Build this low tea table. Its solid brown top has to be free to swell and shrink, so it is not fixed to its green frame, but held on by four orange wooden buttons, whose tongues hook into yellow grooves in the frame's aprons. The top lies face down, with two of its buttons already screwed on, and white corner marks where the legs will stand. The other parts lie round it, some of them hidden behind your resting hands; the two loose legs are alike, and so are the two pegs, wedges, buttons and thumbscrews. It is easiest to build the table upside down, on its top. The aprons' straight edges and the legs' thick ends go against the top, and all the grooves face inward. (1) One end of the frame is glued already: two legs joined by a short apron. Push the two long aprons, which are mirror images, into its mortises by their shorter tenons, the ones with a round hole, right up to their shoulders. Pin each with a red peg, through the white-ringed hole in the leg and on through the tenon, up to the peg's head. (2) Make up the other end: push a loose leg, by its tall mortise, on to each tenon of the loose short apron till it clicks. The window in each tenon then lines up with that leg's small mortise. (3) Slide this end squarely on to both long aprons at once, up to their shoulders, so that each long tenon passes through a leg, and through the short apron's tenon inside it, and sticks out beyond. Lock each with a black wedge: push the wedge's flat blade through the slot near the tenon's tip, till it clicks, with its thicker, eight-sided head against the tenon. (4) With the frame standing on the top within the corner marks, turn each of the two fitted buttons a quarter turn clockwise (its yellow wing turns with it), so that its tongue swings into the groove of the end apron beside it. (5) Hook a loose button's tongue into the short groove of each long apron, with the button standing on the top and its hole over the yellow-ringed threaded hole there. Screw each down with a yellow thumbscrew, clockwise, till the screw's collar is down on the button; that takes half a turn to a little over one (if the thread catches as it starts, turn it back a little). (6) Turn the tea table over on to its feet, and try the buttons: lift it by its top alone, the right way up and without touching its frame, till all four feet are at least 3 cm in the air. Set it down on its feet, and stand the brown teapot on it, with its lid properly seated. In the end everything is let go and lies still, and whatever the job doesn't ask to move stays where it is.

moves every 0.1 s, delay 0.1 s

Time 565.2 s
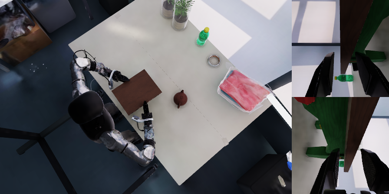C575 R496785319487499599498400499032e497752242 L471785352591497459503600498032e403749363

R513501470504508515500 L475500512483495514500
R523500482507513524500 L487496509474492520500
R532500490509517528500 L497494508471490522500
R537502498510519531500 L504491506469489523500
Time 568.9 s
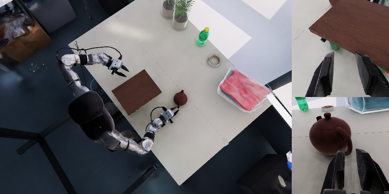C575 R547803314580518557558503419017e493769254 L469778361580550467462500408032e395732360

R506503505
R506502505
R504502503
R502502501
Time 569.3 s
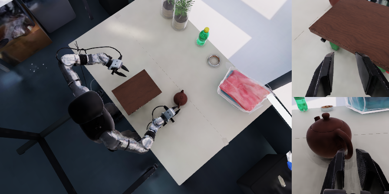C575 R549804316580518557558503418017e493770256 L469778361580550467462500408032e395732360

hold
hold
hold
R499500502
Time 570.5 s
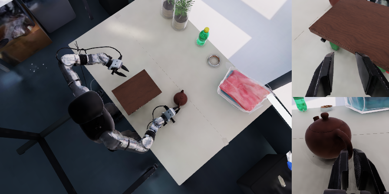C575 R549804316580518557557503418009e493770257 L469778361580550467462500408032e395732360

hold
hold
R500498500503500499492
R500496500506500498492
R501494499508500497492
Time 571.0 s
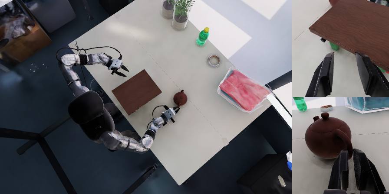C575 R549804316580517557558505418009e493770257 L469778361580550467462500408032e395732360

R503492497509501497492
R503487496506501498492
R502481495504502498492
R501484497503501498492
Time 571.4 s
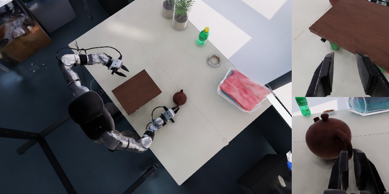C575 R548803316580513559558509419009e492772257 L469778361580550467462500408032e395732360

R499491500
R500495500
R501495500
R502496499
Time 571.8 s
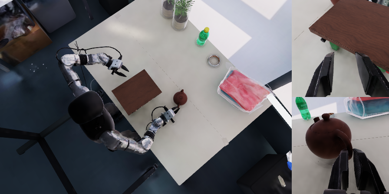C575 R548800316580512558557510419009e493770256 L469778361580550467462500408032e395732360

R502496499
R502496499
R502496499
R502497499
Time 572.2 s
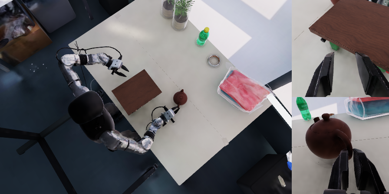C575 R548800316580511559558510419009e493770256 L469778361580550467462500408032e395732360

R501499499
hold
hold
hold
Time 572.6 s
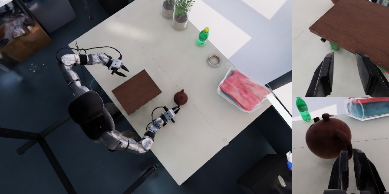C575 R548799316581510558558510419009e493770255 L469778361580550467462500408032e395732360

hold
R500489500500499500492
R499477500500498500492
R495465505499493501492
R490458512500489502492
R482458516500485502492
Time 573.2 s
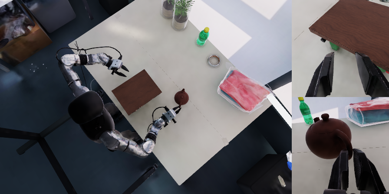C575 R549790315578509561561507421009e495764251 L469778361580550467462500408032e395732360

R476460518500482502492
R468463520499479502492
R464465520499477502492
R459470520499477502492
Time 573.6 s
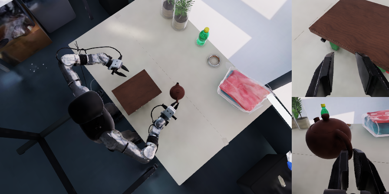C575 R541776319564511576576506436009e498753245 L469778361580550467462500408032e395732360

R457473518498477502492
R454475516498477502492
R453476514498478502492
R451479512499478502492e496488492
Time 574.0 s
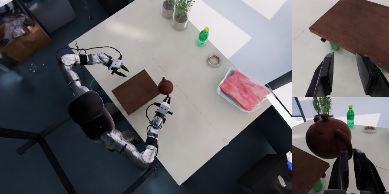C575 R527766325540513591591505459009e497744241 L469778361580550467462500408032e395732360

R450481510499478501492e496490493
R449484507499477501492
R449487506498477501492
R451500504498478501492
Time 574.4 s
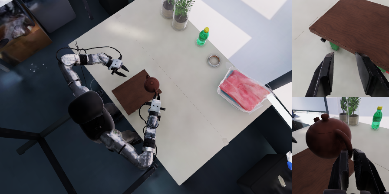C575 R510760327514515598599504485009e496740239 L469778361580550467462500408032e395732360

R453511502498478501492
R467525500498482501492
R478533499498487501492
R492532499499494501492
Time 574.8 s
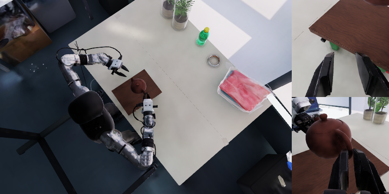C575 R495764328490517598599505510009e496742239 L469778361580550467462500408032e395732360

R499528499
R500516500
R500507500
R499502500
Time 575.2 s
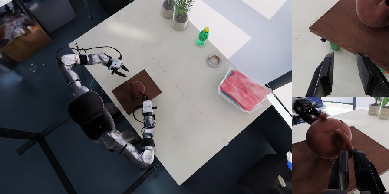C575 R495772328487518597599505513009e497747240 L469778361580550467462500408032e395732360

R498501501
R498501501
R498501501
hold
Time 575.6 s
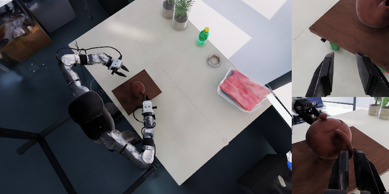C575 R495773328486518597599504513009e497747240 L469778361580550467462500408032e395732360

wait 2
R498503499502499502492
R497506499504499504492
R499504499504499503492
R499503499505500502492
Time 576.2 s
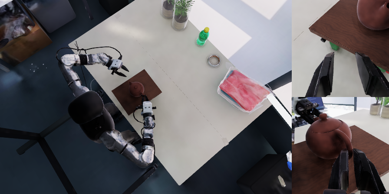C575 R494774328485515598599509513009e496749240 L469778361580550467462500408032e395732360

R498504499505500502492
R498503499504499501492
R500502500
R500503500
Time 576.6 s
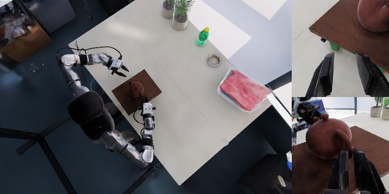C575 R493776328485510598598512514009e496752240 L469778361580550467462500408032e395732360

R500503500
hold
hold
hold
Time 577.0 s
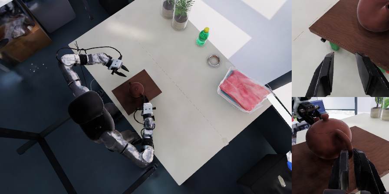C575 R493776328485509598598511514009e496753241 L469778361580550467462500408032e395732360

R499501499500500499514
R499501499500500500508
R499502499499500500505
R499502500
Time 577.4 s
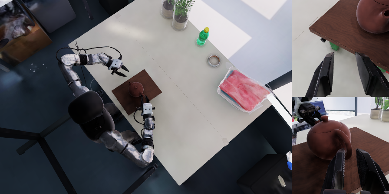C575 R493776328485508598598510515017e496753241 L469778361580550467462500408032e395732360

hold
hold
hold
hold
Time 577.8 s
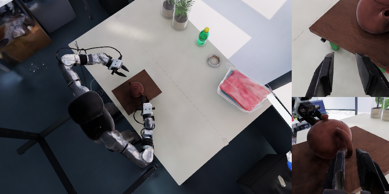C575 R493776328484509598598511515017e496753241 L469778361580550467462500408032e395732360

R501499496
R502499492
R502499489
R502497489
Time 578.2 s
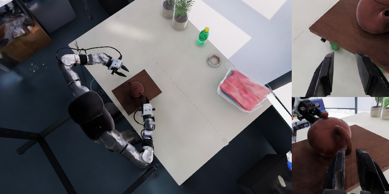C575 R493777326485511598598510514017e495752239 L469778361580550467462500408032e395732360

R502497488
R502496489
R502496490
R502496494
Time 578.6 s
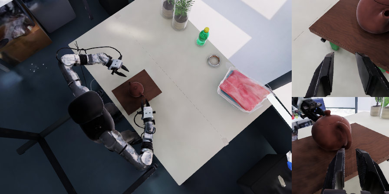C575 R494776322484511598598510515017e494750237 L469778361580550467462500408032e395732360

R502497495
R502497494
R503497492
R503497492
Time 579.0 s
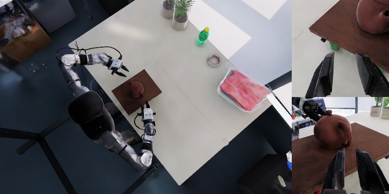C575 R494776319484511598598510515017e493748236 L469778361580550467462500408032e395732360

R503497495
R502497497
R502498499
R502498499
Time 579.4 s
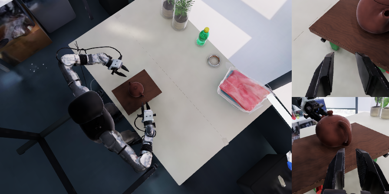C575 R494776318484510598598510515017e493747235 L469778361580550467462500408032e395732360

R502498500
R502498500
hold
hold
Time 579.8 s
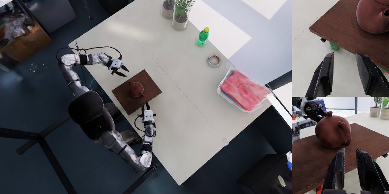C575 R494775318484510598598511515017e493747235 L469778361580550467462500408032e395732360

hold
hold
hold
hold
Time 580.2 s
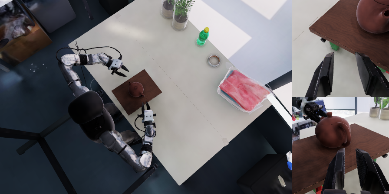C575 R494775318484509598598511515017e493747235 L469778361580550467462500408032e395732360

hold
hold
hold
hold
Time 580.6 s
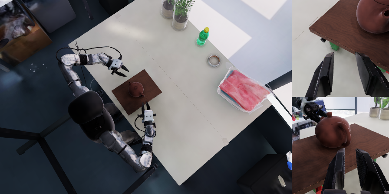C575 R494775318484509598598511515017e493747235 L469778361580550467462500408032e395732360

hold
hold
hold
hold
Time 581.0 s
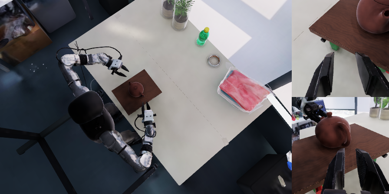C575 R494775318484509598598511515017e493747235 L469778361580550467462500408032e395732360

done
